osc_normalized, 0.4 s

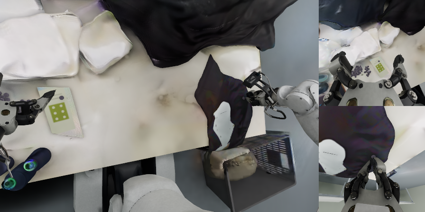R 338 -473 51, 0 0 -100, 62 -79 0, 5. L 357 342 262, 78 -22 -59, -29 -96 -3, 120. Camera 309 192 717, -1 -33 -94, 0 -94 33

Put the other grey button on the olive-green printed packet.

[-0.006, -0.011, -0.016, 0.000, 0.000, 0.000, 0.56, 0.000, 0.000, 0.000, 0.000, 0.000, 0.000, -1.00]
